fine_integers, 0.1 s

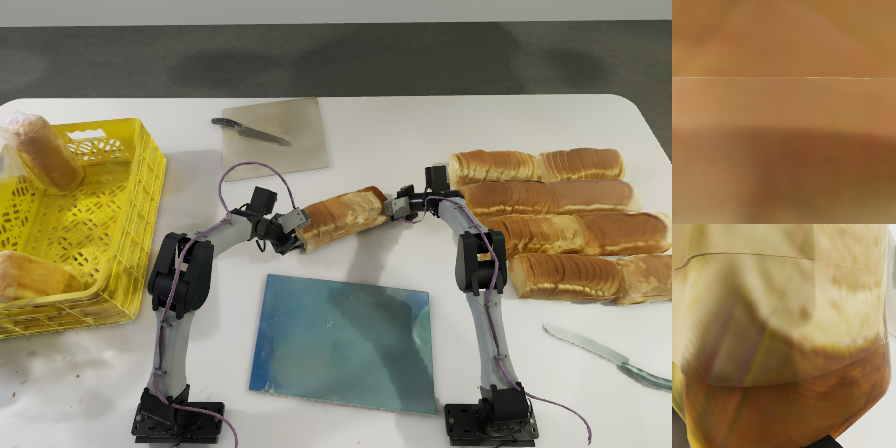R 605 -157 23, 30 80 -51, 68 20 70, 4. L 484 117 21, 26 -52 -82, -88 -47 2, 51. Camera -91 -23 1002, 54 2 -84, 1 -100 -2
60533,-15660,2327,-12179,-23306,-14795,408,48411,11737,2119,23333,-13838,7257,5051

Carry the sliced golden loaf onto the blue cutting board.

60190,-14402,2514,-11718,-23413,-14776,460,48741,10669,2771,23041,-13890,7705,4978
